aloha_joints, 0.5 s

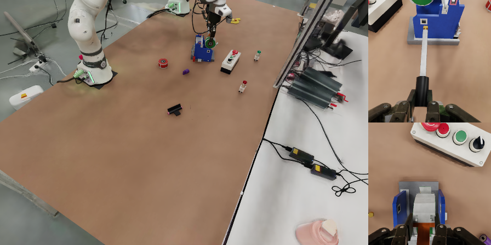R joints 42 38 7 -82 -4 120 26, 481 13 155, 1 0 -100, 43 -90 0, 35. L joints -59 -2 20 -155 -99 163 125, 366 250 111, 20 -55 -81, -92 -39 4, 20. Camera 859 -1163 863, -24 55 -80, 88 47 6
[-1.024, -0.035, 0.357, -2.703, -1.732, 2.849, 2.181, 0.23, 0.739, 0.658, 0.123, -1.427, -0.072, 2.091, 0.449, 0.39]

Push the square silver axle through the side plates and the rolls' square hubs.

[-1.039, 0.073, 0.341, -2.624, -1.866, 2.837, 2.255, 0.00, 0.739, 0.658, 0.123, -1.427, -0.072, 2.091, 0.449, 0.00]
